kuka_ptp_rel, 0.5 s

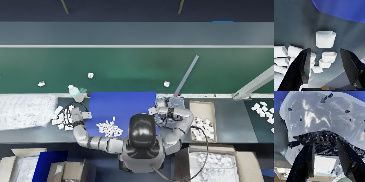R joints -75 -48 83 -18 -8 70 73, 257 -155 50, 2 -22 -97, 99 12 0, 36. L joints -24 77 -22 38 23 -3 -70, 198 443 32, -6 23 -97, -95 -31 -1, 51. Camera -125 38 1122, 47 -1 -88, 0 -100 1

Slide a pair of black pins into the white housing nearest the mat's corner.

R: PTP_REL {A1 2.17, A2 1.90, A3 0.25, A4 2.85, A5 -0.36, A6 -0.70, A7 -2.07}
R: GRIP(35.1)
L: PTP_REL {A1 -1.85, A2 -2.77, A3 -1.42, A4 4.55, A5 2.16, A6 -1.97, A7 2.55}
L: GRIP(49.8)
